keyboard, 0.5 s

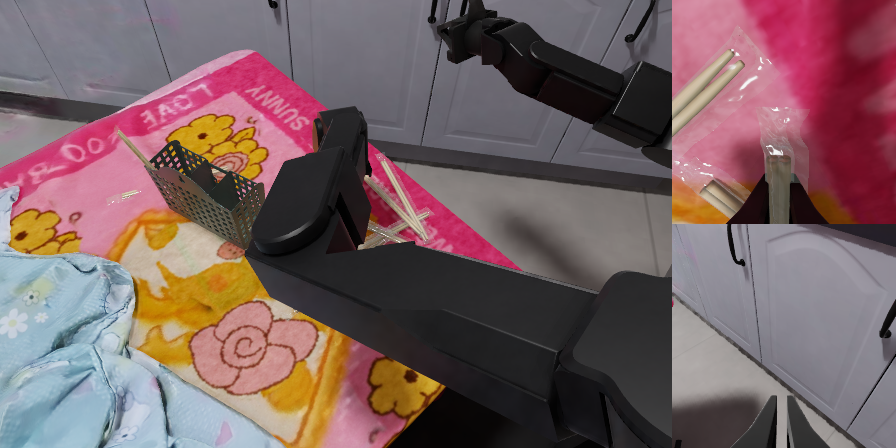R 205 586 862, -50 36 79, 84 0 54, 5. L 2 726 569, -1 100 0, 97 1 24, 9. Camera 739, 0 82 57, 100 0 0

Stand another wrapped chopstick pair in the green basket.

L> d6 r46 w3 e1 x5
